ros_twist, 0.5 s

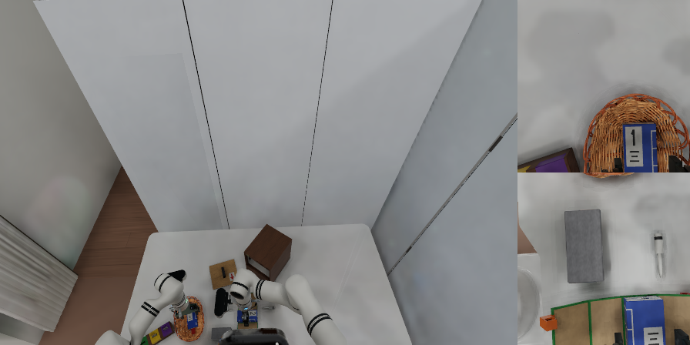R 290 40 50, 0 0 -100, 100 -1 0, 59. L 298 282 67, 1 0 -100, 23 -97 0, 53. Camera -48 -35 1271, 69 -1 -72, -4 -100 -3

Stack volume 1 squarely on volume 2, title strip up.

right_twist: {linear: {x: -0.007, y: -0.090, z: 0.083}, angular: {x: 0.00, y: 0.00, z: 0.00}}
right_gripper: {position: 0.060}
left_twist: {linear: {x: 0.001, y: -0.001, z: -0.066}, angular: {x: 0.00, y: 0.00, z: 0.00}}
left_gripper: {position: 0.052}
